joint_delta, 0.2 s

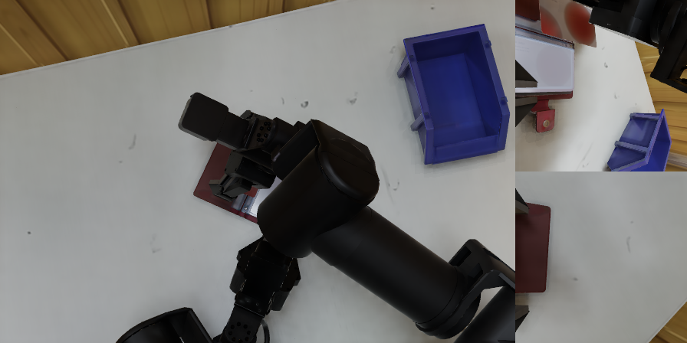R joints -15 -16 39 -110 25 75 50, 401 -53 43, 25 38 -89, 83 -56 -1, 85. L joints -7 24 -69 -107 28 23 35, 284 -111 31, 67 -52 -53, -61 -79 1, 9. Camera 203 -48 954, 18 -4 -98, -23 -97 0

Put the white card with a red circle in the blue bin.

R472441505468489497553490 L500506500483503515508542
